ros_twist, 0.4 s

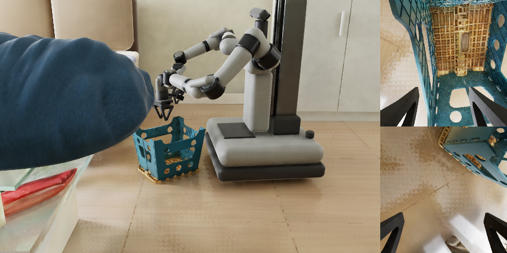R 365 -285 271, 14 49 -86, 42 76 50, 89. L 427 -67 248, -2 9 -100, -41 91 9, 56. Camera 488 1797 878, -10 -93 -34, -99 10 0

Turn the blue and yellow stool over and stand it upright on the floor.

right_twist: {linear: {x: 0.000, y: -0.005, z: 0.009}, angular: {x: 0.09, y: -0.04, z: 0.04}}
right_gripper: {position: 0.089}
left_twist: {linear: {x: 0.010, y: -0.040, z: -0.011}, angular: {x: 0.00, y: 0.06, z: 0.08}}
left_gripper: {position: 0.055}
